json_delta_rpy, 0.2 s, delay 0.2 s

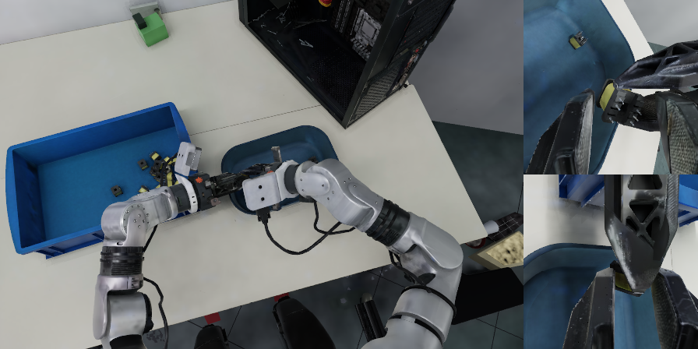R 357 -43 130, 43 66 -61, 83 -1 56, 15. L 359 -31 129, 18 -94 -29, -53 -34 78, 33. Camera 118 -9 761, 35 -9 -93, -25 -97 0

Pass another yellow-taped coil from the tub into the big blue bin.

{"right": {"rotation": {"roll": 0.0, "pitch": -0.1, "yaw": -0.1}, "grip": 0.00}, "left": {"position": {"x": 0.5, "y": 1.3, "z": 0.1}, "rotation": {"roll": 0.0, "pitch": 0.2, "yaw": 0.1}, "grip": 0.00}}
